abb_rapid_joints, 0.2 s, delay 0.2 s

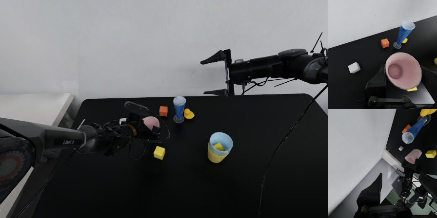R joints 2 115 -88 76 68 27, 453 -95 281, 23 90 -36, -75 -7 -66, 90. L joints -23 106 -42 12 -18 -13, 386 105 112, 64 -38 -67, -46 -88 5, 74. Camera 20 33 629, 66 2 -75, -1 -100 -4
T_ROB_R: MoveAbsJ [1.9,115.0,-88.1,75.8,68.1,26.8], vmax, fine, tool0;
T_ROB_R: g_MoveTo 89.7;
T_ROB_L: MoveAbsJ [-23.5,106.0,-42.4,11.7,-18.1,-12.7], vmax, fine, tool0;
T_ROB_L: g_MoveTo 74.1;

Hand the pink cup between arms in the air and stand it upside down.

T_ROB_R: MoveAbsJ [4.6,115.5,-89.2,76.4,65.4,28.2], vmax, fine, tool0;
T_ROB_R: g_MoveTo 89.6;
T_ROB_L: MoveAbsJ [-23.5,103.4,-42.6,10.5,-26.6,-24.0], vmax, fine, tool0;
T_ROB_L: g_MoveTo 67.2;
